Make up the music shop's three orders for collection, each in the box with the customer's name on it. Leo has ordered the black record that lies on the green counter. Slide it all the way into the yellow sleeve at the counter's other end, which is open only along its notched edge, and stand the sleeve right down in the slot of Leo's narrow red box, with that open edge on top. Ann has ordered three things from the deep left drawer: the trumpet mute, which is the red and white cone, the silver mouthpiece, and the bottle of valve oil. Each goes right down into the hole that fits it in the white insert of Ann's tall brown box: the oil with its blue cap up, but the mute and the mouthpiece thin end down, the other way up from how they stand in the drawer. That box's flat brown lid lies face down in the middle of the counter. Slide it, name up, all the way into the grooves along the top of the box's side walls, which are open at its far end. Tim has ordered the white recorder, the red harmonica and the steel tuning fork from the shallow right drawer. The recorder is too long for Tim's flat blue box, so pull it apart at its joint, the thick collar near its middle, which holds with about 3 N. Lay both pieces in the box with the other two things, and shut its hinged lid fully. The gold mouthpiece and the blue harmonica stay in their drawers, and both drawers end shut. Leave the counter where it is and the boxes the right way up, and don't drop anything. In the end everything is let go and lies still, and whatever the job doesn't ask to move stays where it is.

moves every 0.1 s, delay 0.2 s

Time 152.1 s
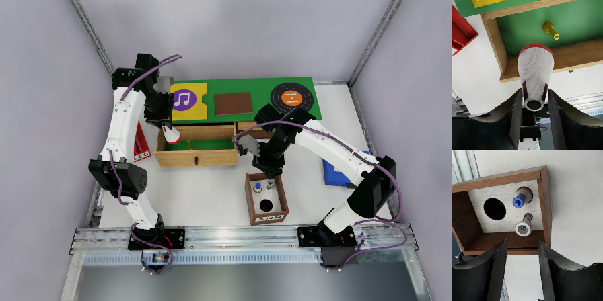C560 R531698346460590481510524596047 L447677378519594528598483489030

R487479505480517520500 L539468495502501468490
R486477507480517520500 L542469497502501467490
R485476509480517521500 L544470499502501466490
R484476511480517521500 L544475499502501466490
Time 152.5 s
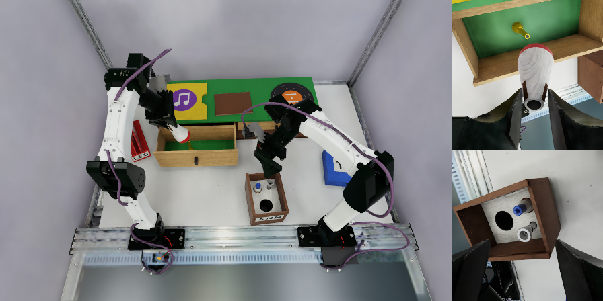C560 R529695349445580475522542588078 L455673377541587527591460493030

R484476512481518522500 L544481500502501465490
R484475515482518523500 L543484500504501465490
R484475516482518523500 L543482502506500464490
R486477516481517523500 L543480503508500463490
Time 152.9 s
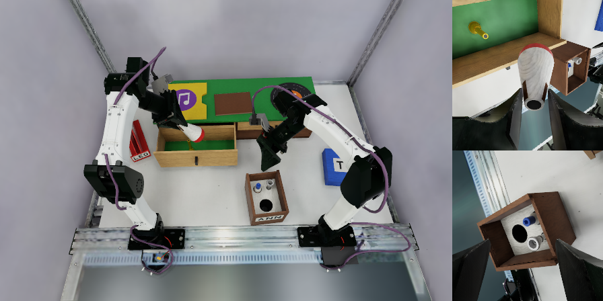C560 R527691353430566474529560575078 L465672374561575525578437497030

R487480515480517522500 L543477505509500463490
R488480515480517522500 L538485498506502467490
R488479516481516521500 L535493490503504471490
R490479513486512518500 L528494489502506478490
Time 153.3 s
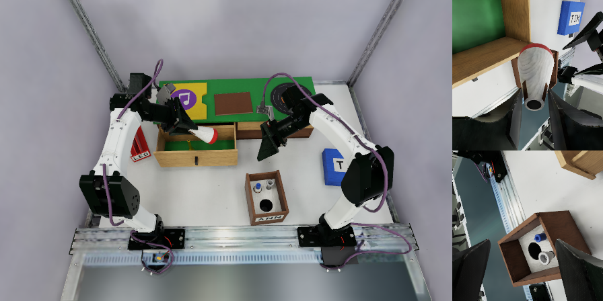C560 R524688358416551479531575559078 L474674373577556530558419502030

R495480507488511517500 L530490491504505476490
R500484500489510515500 L533485495506504472490
R500482501487512517500 L536477498510503467490
R498476506487514519500 L535464502513502465490
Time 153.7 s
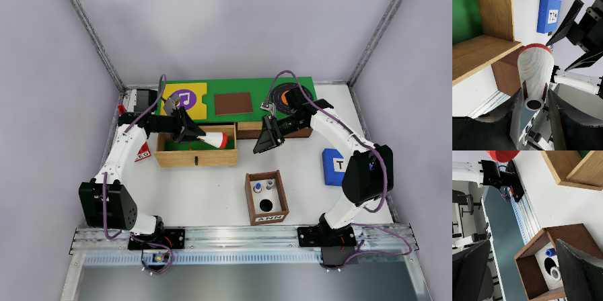C560 R521688360409539484530586542078 L481679368585543529543410507030

R495471511489513520500 L533463503514502467490
R495470512491512519500 L531469499512503470490
R496470512494509517500 L529478492509505473490
R498473509496507515500 L525482490508505477490
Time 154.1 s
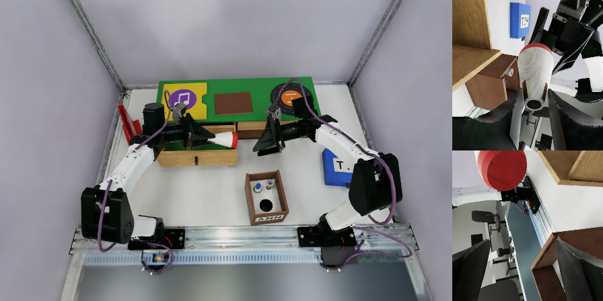C560 R520687361404527493525594523078 L490679369592521534520402507030

R499472509497507514500 L516479494509505483490
R501472508498507513500 L509478499510503489490
R501472507499506512500 L504479501510502493490
R502473507500506511500 L504485500508502495490
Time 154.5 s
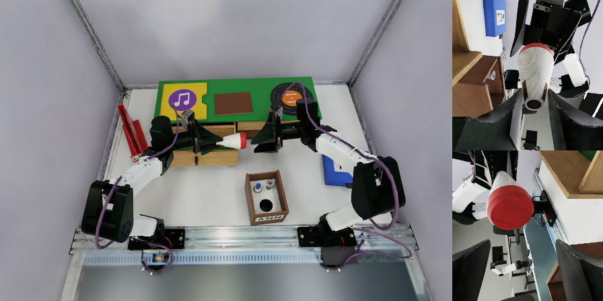C560 R518684364401517500516598512078 L495678366594506532504400507030

R502475507501506510500 L504490499506503497490
R503480505501506508500 L504493499506503497490
R502484506497509509500 L503495499505503498490
R501488506492512511500 L502497499504502499490
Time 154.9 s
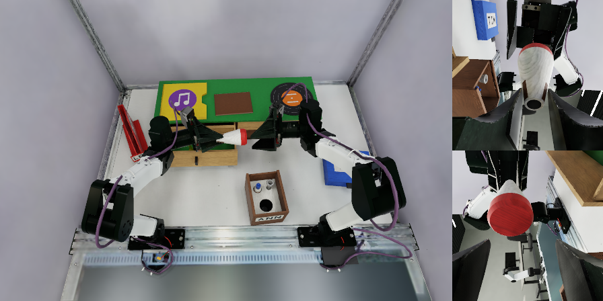C560 R517679366400509504509599507078 L495675366595502532501400504030

R502490505494510510500 L501497499503501499490
R502488504498507508500 L500498499
R502486504502504505500
R502490503503503503500
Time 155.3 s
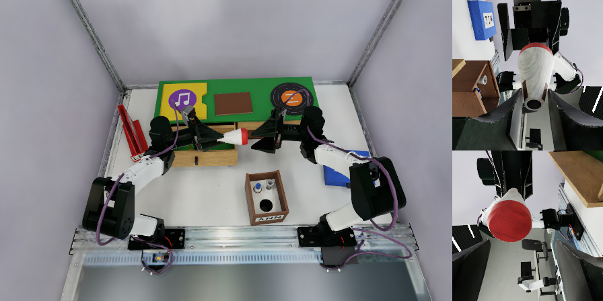C560 R517679367401503511503600497078 L496674366595499531499400500030

R502495501502502502500
R502496501503502502500 L500502501
R502497500503502501500 L500502501
R502498500 L500502501
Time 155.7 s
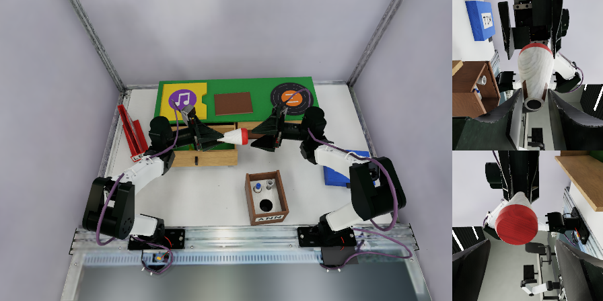C560 R517677368401501513500600498078 L496673366595499530499400499030

hold
R501498499
R501498498
R501498498
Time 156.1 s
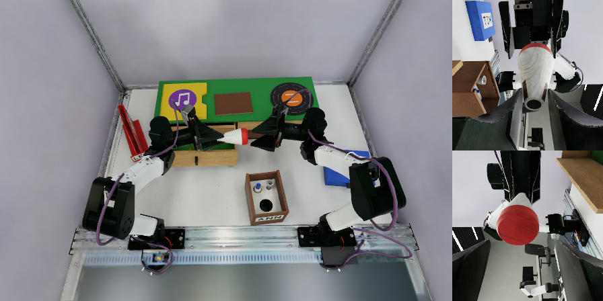C560 R517677368401500514500600498078 L496673366595499530499400499030

hold
hold
hold
hold
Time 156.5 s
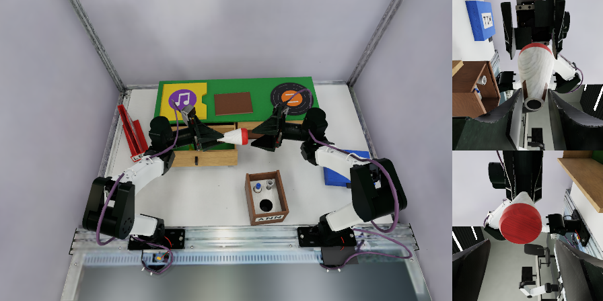C560 R518676367401500514500600499078 L496674366595499530499400499030

hold
hold
hold
hold
hold
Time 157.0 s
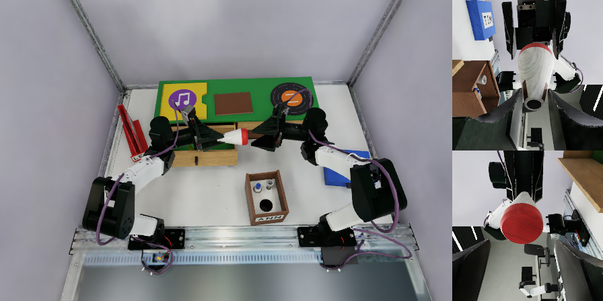C560 R518676367401500514500600499078 L496674366595499530499400500030

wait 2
R493500502499498499500
R488499503499496498500
R484498504499495498500
R485496505500495498500
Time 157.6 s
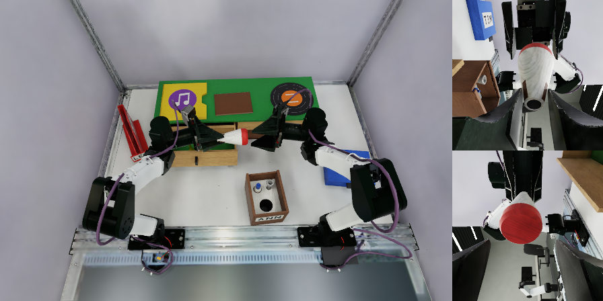C560 R518677368401501514501600498078 L496674366595499530499400500030

R484497503500496499500
R485499502
R484498502
R484497503
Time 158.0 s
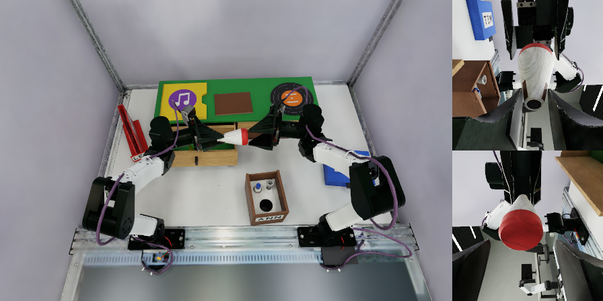C560 R515676368401502511502600498078 L496674366595499530499400500030

R484496504
R485496504
R487496504
R490496505
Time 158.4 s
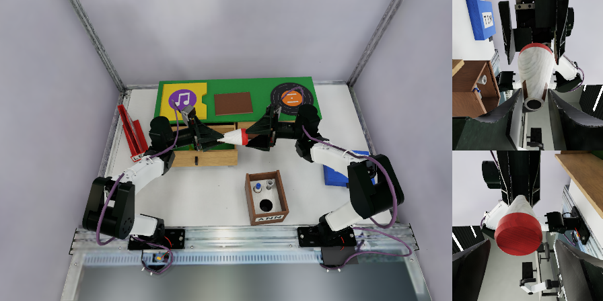C560 R512677367401503510503600497078 L496674366595499530499400500030

R492495505
R493495505
R493495504
R493495504
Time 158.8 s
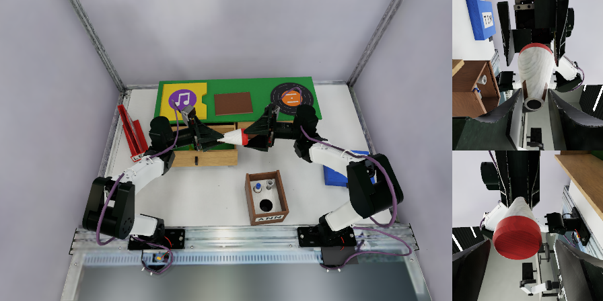C560 R511677367401503510503600497078 L496674366595499530499400500030

R494496503
R496497502
R498498501
hold
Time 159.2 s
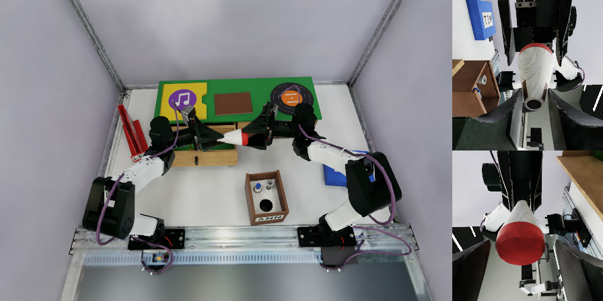C560 R509676368401503510502600498078 L496674366595499530499400500030

hold
hold
hold
R500500499501500500460
R500500500501500500460
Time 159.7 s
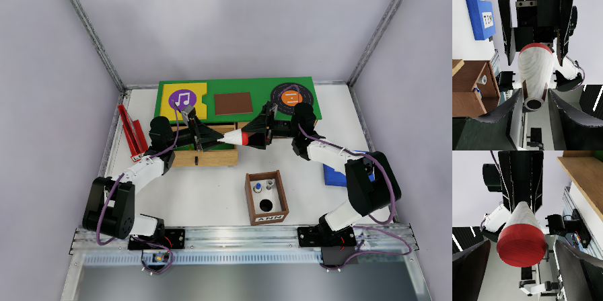C560 R509676369401503510502600498078 L496674366595499530499400500030

R500500500500500500460
R500500500501500500460
R500500500501500500460
R500500500501500500460
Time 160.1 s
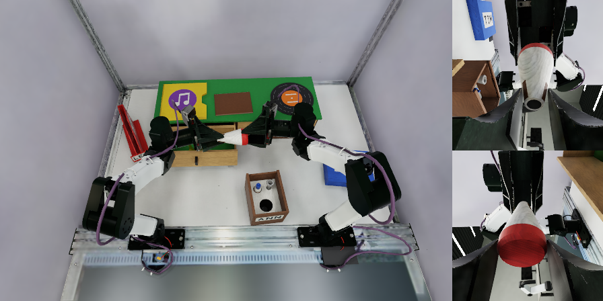C560 R509676369401502510502600498056 L496674366595499530499400500030

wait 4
L500500500500500500524
L500500500500500500524
L500499500500500500523
hold
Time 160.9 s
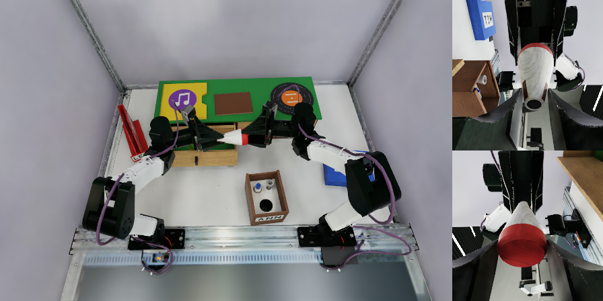C560 R509676369401503510502600499056 L496674366595499530499400500050

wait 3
R500499498499499500490 L500505495499503502500
R500499496499498500490 L500511489498507504500
R506506494497499498490 L486516493498502507500
R511513493495500496490 L472520498499497509500
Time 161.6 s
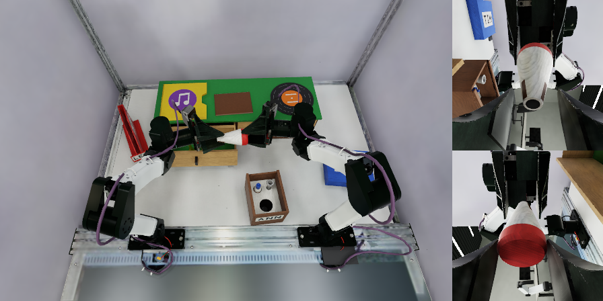C560 R509676369401503510503600500056 L496675366595500530500400502052

R515520491493501494490 L461520503500492511500
R518513477496501494490 L467516499503492513500
R521503464499500494490 L480515492505495515500
R521492454503499495490 L491514487506497516500
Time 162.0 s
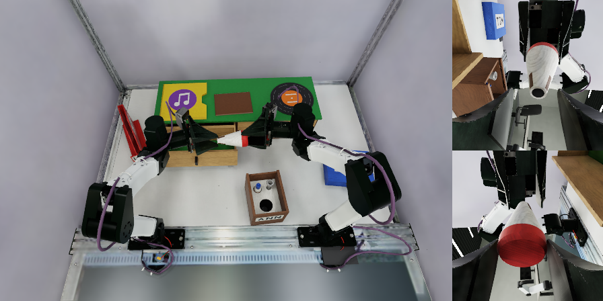C560 R510680367401507510506600496056 L487678367593508537508400502053

R517491464504499497490 L495510492505497513500
R515510471499500489490 L494508495508495517460
R514531478493501480490 L493507497510493520460
R516537478490502472490 L491507497512490525465
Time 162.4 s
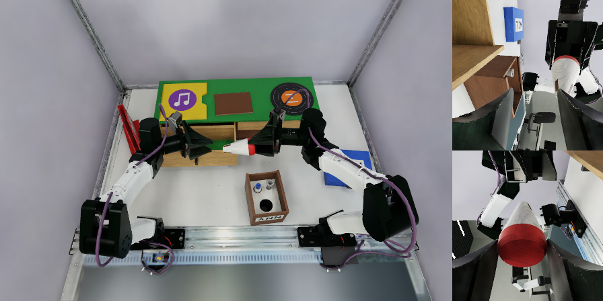C560 R515673357401507510508600506056 L485683363590519539520402500043

R518528476494502469490 L490508496514489527493
R519516473498501468490 L488511498513488528500
R519514469499500468490 L486514500512487529500
R521516468498500467490 L484515503512486529500
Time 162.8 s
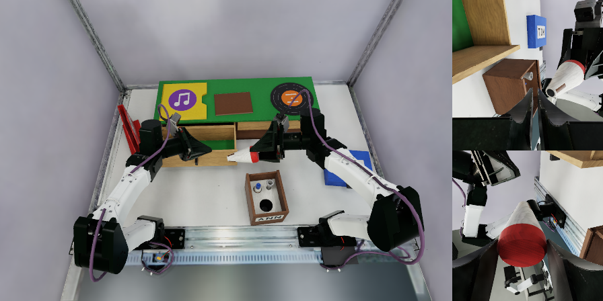C560 R519680353406532513533594501056 L485685361581533549541409492005

R523517468498500466490 L483514504512486529500
R524515469498501466490 L483512505513486528500
R525512469499501466490 L482510507513485528500
R526510470499501466490 L482509508514485528500
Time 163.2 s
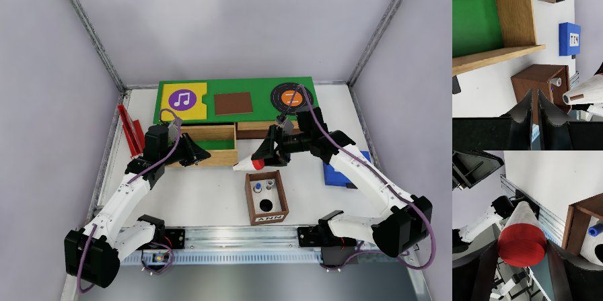C560 R522682347420558514559581504056 L483692359566547559564424490005

R528510471499502466490 L481508509514485528500
R528510473499503466490 L480508510514485527500
R529512474499503465490 L480508511513484527500
R529513475498504465490 L480508511513484527500
